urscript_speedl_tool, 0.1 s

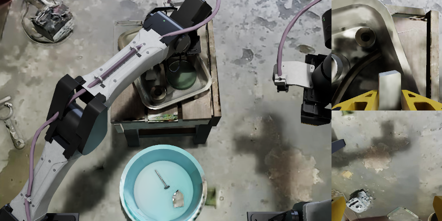R 323 708 271, 1 100 -1, 20 1 98, 91. L 46 804 456, 14 89 43, 98 -18 4, 20. Camera 1201, 0 95 32, 100 0 0

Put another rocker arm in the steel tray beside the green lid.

speedl(in_tool([0.000, 0.000, 0.000, 0.00, 0.00, 0.00]), a=5) # right
rq_move(8) # right
speedl(in_tool([0.002, 0.004, -0.003, 0.00, 0.00, 0.00]), a=5) # left
rq_move(255) # left
